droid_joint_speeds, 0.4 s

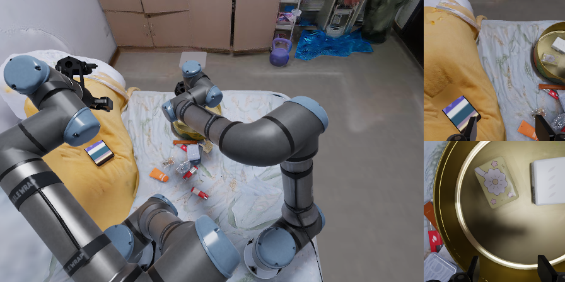R joints -53 -115 -90 -63 86 -13, 605 23 149, 7 -3 -100, 77 -64 7, 64. L joints -44 -53 -110 -85 71 40, 372 323 467, 48 3 -88, 4 -100 -1, 65. Camera -133 -48 1048, 55 0 -83, 1 -100 0

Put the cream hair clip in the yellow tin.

[0.10, 0.38, -0.47, 0.05, 0.00, 0.24, 0.26, 0.00, 0.00, 0.00, 0.00, 0.00, 0.00, 0.26]
